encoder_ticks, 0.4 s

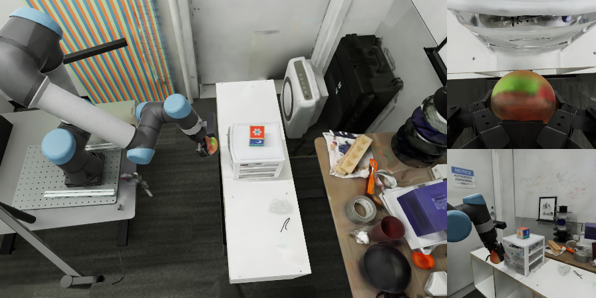R joints -195 -82 124 -150 -86 -11, 538 13 127, 30 -1 -95, -5 -100 0, 71. Camera 573 -531 1134, 2 46 -89, 100 -7 -1
-167,1118,3463,343,1064,1923,71

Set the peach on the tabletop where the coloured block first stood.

8,1168,3406,346,1011,2089,31
